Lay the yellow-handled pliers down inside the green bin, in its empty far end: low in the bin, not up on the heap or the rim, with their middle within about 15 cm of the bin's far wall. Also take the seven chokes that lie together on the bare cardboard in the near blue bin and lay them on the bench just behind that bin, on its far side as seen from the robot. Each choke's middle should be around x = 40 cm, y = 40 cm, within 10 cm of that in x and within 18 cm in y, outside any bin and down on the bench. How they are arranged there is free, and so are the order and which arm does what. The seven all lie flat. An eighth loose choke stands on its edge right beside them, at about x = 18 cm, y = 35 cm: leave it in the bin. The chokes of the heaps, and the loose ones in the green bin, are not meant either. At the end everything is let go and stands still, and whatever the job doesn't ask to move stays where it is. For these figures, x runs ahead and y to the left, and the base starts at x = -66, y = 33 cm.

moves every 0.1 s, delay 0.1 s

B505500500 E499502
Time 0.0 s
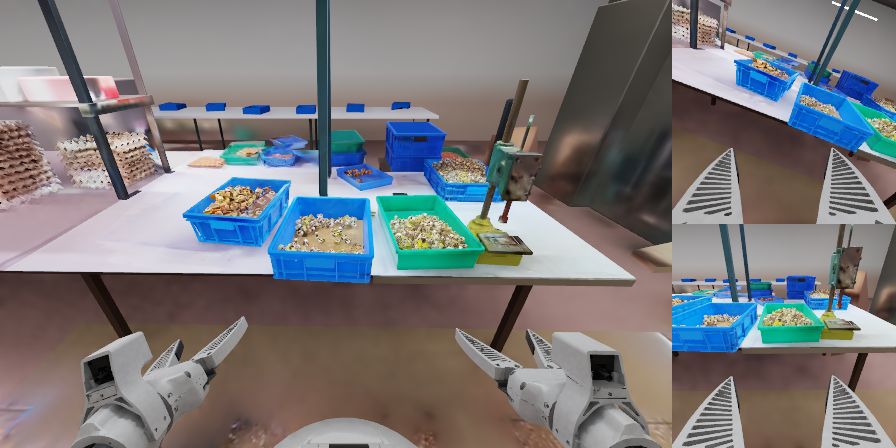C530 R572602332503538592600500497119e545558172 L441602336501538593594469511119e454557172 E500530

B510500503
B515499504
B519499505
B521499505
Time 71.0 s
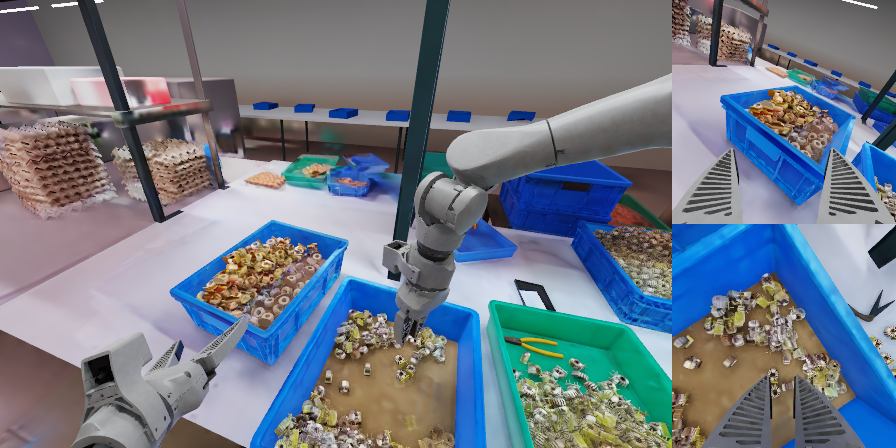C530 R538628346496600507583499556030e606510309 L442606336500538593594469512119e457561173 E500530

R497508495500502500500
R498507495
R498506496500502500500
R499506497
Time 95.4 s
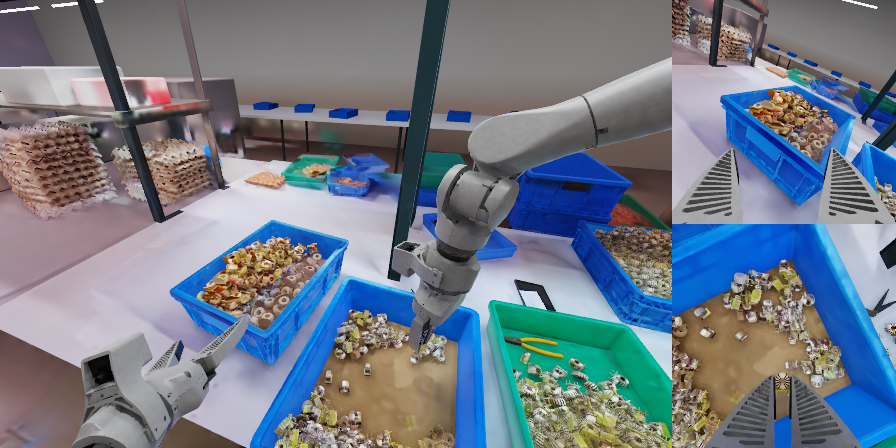C530 R544620340494600506572500569019e610501304 L442606336500538593594469512119e457561173 E500530

R538468525500481499490
R526483512499490499490
R512497500
R503501500
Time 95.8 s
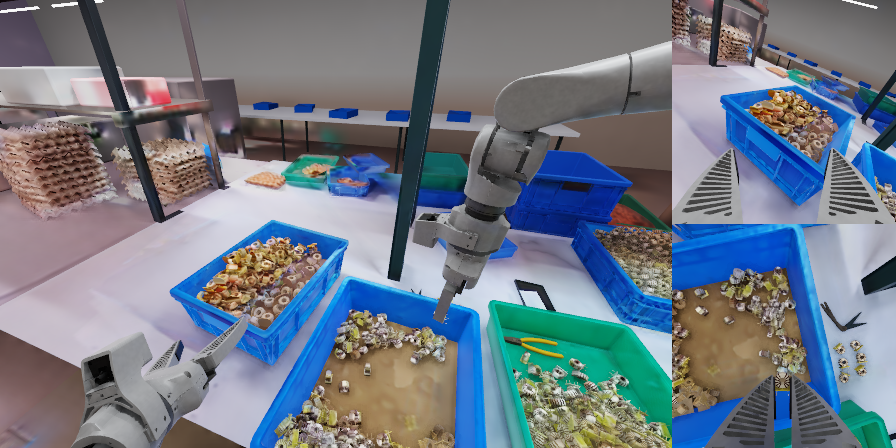C530 R555611348494600504557500582019e614503301 L442606336500538593594469512119e457561173 E500530

R502500501
R502500501
R502500501
R502500501
R502500501
R502500501
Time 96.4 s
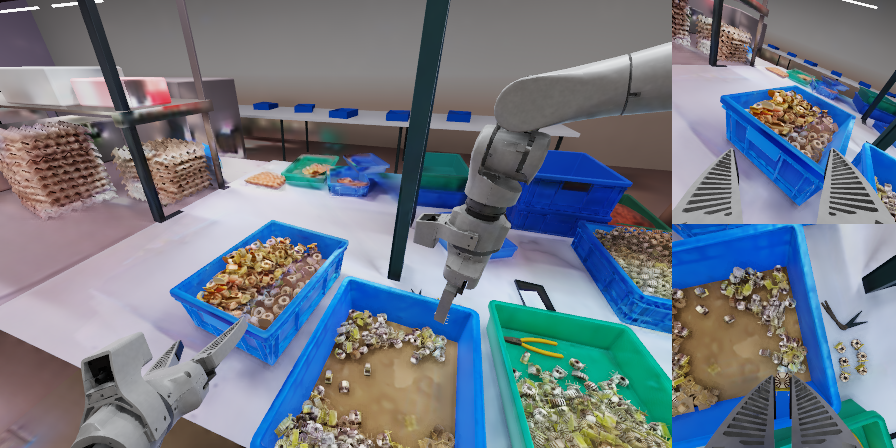C530 R555611348494600504557500582019e614503301 L442606336500538593594469512119e457561173 E500530

hold
hold
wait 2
R510501511500499500490
R520501522500498500490
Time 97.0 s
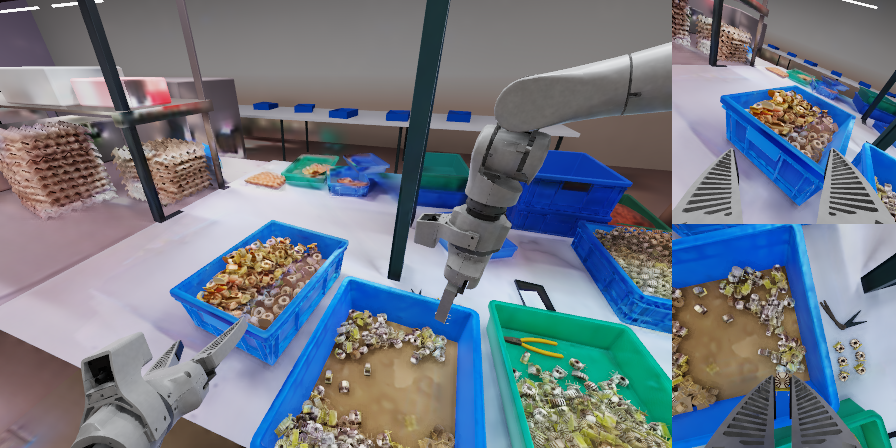C530 R556611349494600505557499582019e614503300 L442606336500538593594469512119e457561173 E500530

R524502524500498500490
R523502524500497501490e500492497
R522503525499497501490e498489498
R519496533501497501490
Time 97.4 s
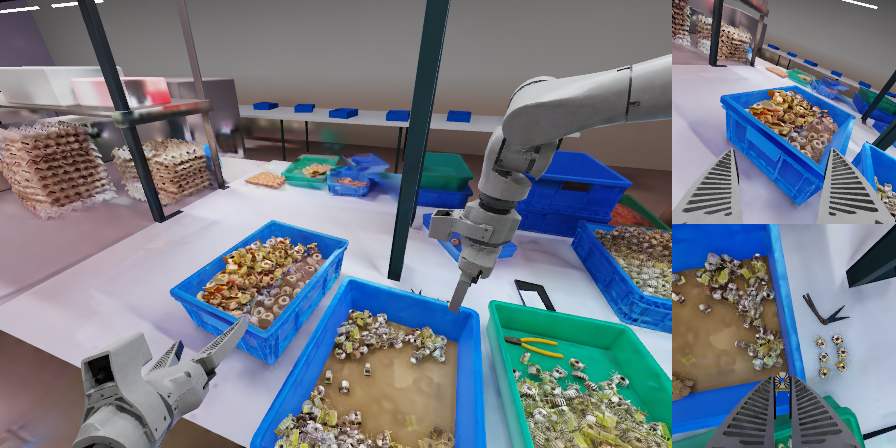C530 R567612358494600503553500584019e615504300 L442606336500538593594469512119e457561173 E500530

R512498520
R513500518501498500490
R519501523501497500490
R523500528501496500490
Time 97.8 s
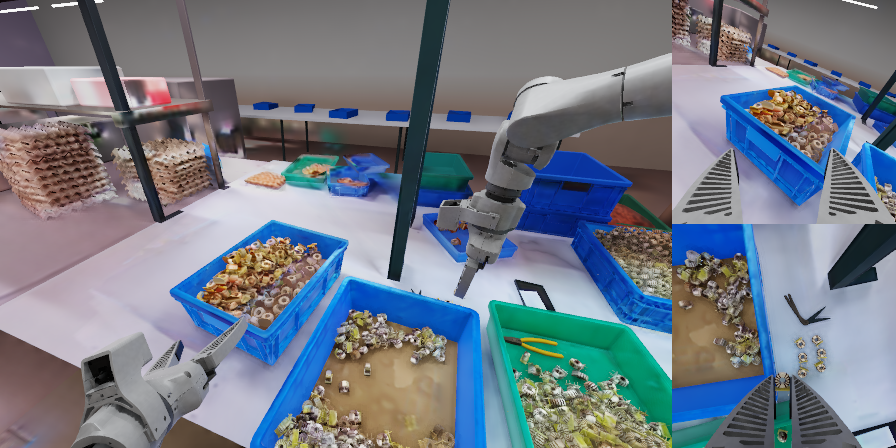C530 R574612368494600504551499586019e614503300 L442606336500538593594469512119e457561173 E500530

R514501517
R511507517500498501490
R515514523499497501490
R518517527499496500490
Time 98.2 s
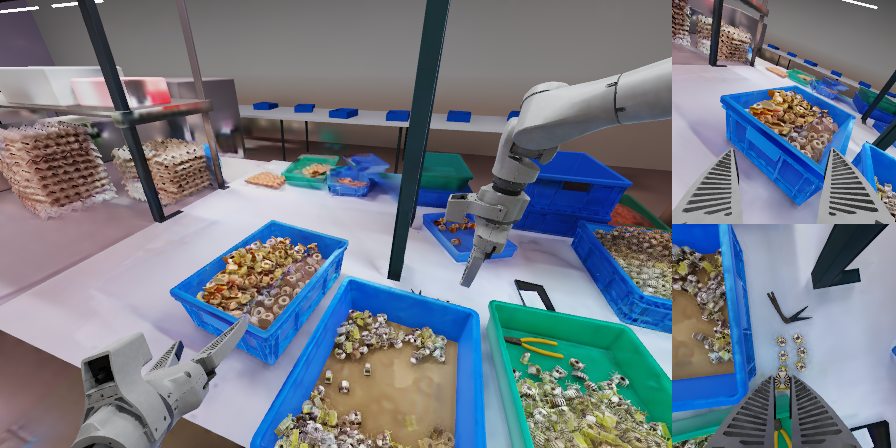C530 R581613377493600505548499588019e613504302 L442606336500538593594469512119e457561173 E500530

R510512515
R506518512500498500490
R506525517500497500490
R506530520499496500490
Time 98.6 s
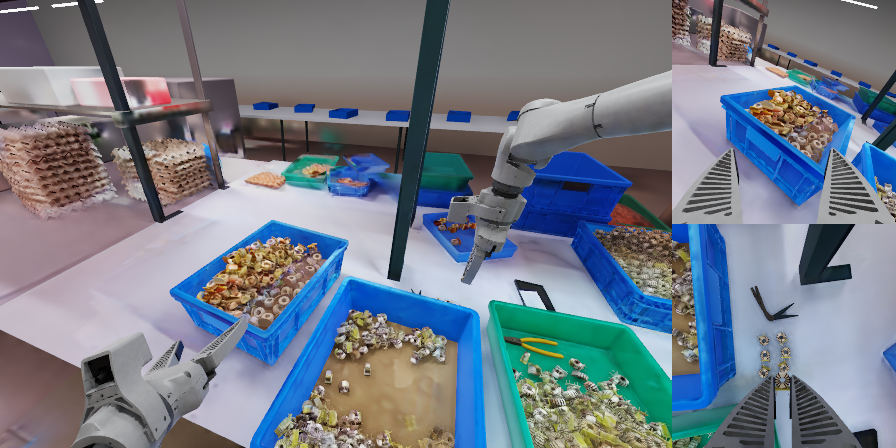C530 R586619385494600504545499589019e610509306 L442606336500538593594469512119e457561173 E500530

R504531520499496500490
R504532519500496500490
R503529517500496500490
R501520510
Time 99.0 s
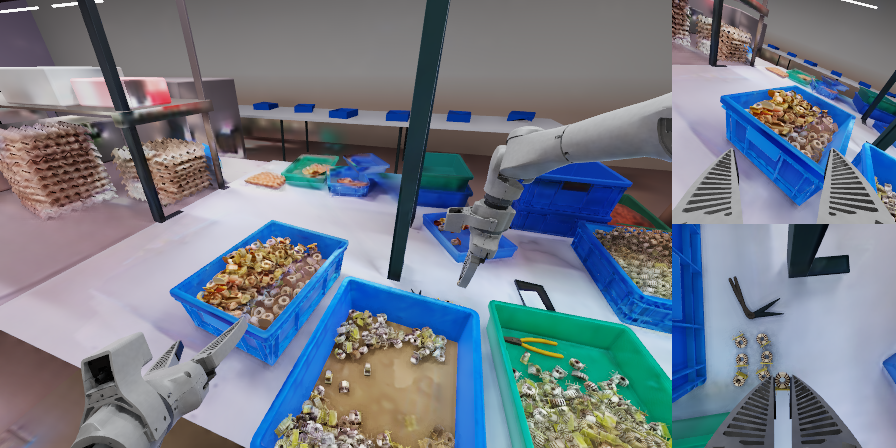C530 R589630393494600504541499591019e604518312 L442606336500538593594469512119e457561173 E500530

R498518505
R497518503
R497517501
R497514502
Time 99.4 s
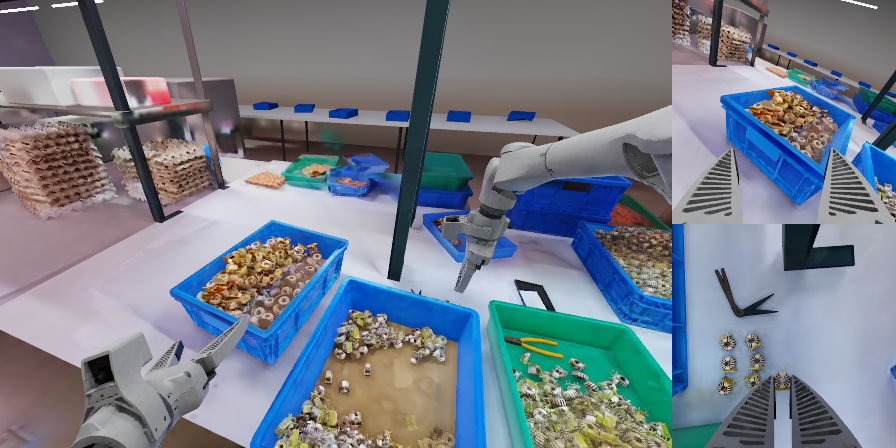C530 R589637395494600504540499592019e601525314 L442606336500538593594469512119e457561173 E500530

R497511503e496513501
R497509502
R500509498
R501507499
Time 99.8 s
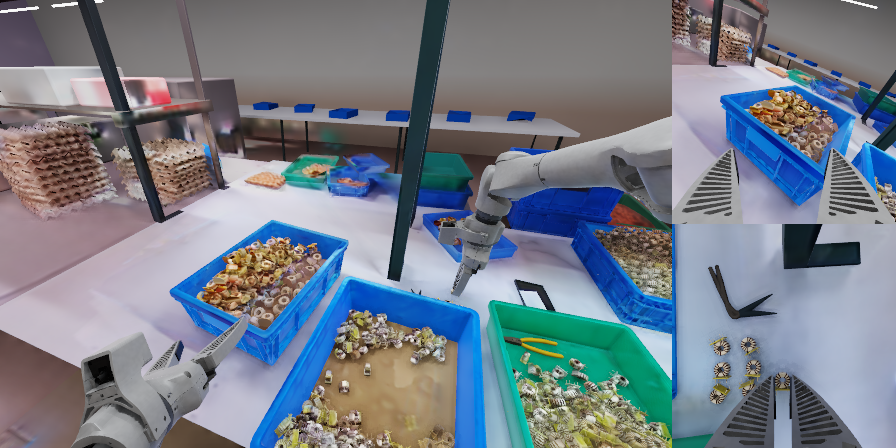C530 R589641396493600504539499592019e600529315 L442606336500538593594469512119e457561173 E500530

R499505500
R498505501
R497505502
R497504501500498500514
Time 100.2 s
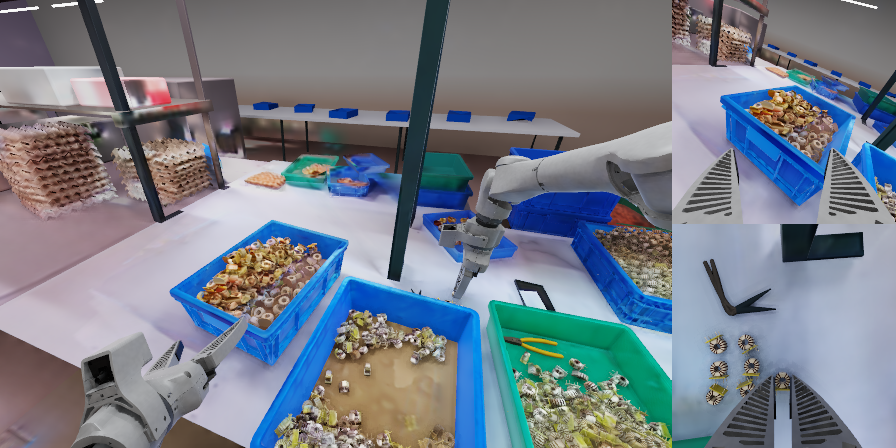C530 R589643396494600504540499592019e599531315 L442606336500538593594469512119e457561173 E500530

R497502501500498500510
R497500501500499501508
R498500500
R498500500
